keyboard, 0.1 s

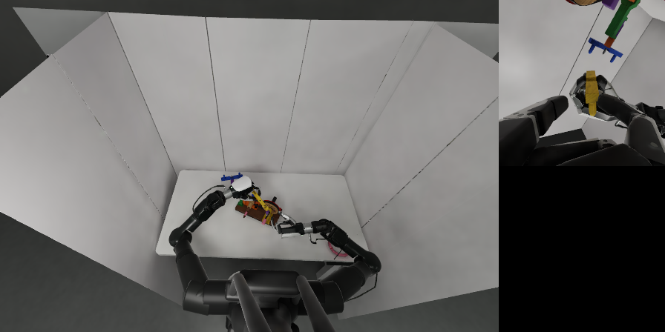R 147 967 480, -53 -6 84, -77 44 -45, 28, tips -8 125 177, -6 175 177, -9 119 109, -35 125 113, -59 129 105. L 54 947 579, 62 78 -7, 71 -53 46, 17, tips 7 130 179, 7 170 177, 12 121 112, 39 124 115, 64 129 106. Camera 1200, 1 77 64, 100 -1 0

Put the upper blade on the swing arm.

R> a5 r1 w7 i1 z6 L> x17
